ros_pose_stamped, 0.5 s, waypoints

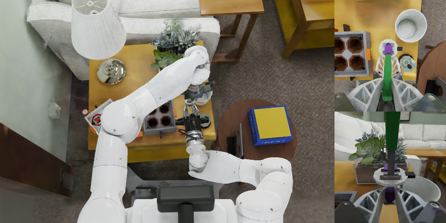R 506 -79 113, 97 4 -23, 4 -100 0, 17. L 485 -81 239, 1 0 -100, 5 -100 0, 11. Camera -11 26 1423, 35 0 -94, -4 -100 -1
right_pose: {position: {x: 0.5059, y: -0.0794, z: 0.1133}, orientation: {x: -0.785, y: -0.017, z: -0.619, w: 0.013}}
right_gripper: {position: 0.0174}
left_pose: {position: {x: 0.4849, y: -0.0809, z: 0.2385}, orientation: {x: 1.000, y: 0.025, z: 0.007, w: 0.001}}
left_gripper: {position: 0.0108}

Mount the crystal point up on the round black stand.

right_pose: {position: {x: 0.4791, y: -0.0806, z: 0.1154}, orientation: {x: -0.785, y: -0.017, z: -0.620, w: 0.014}}
right_gripper: {position: 0.0116}
left_pose: {position: {x: 0.4850, y: -0.0806, z: 0.2383}, orientation: {x: 1.000, y: 0.026, z: 0.007, w: 0.000}}
left_gripper: {position: 0.0000}
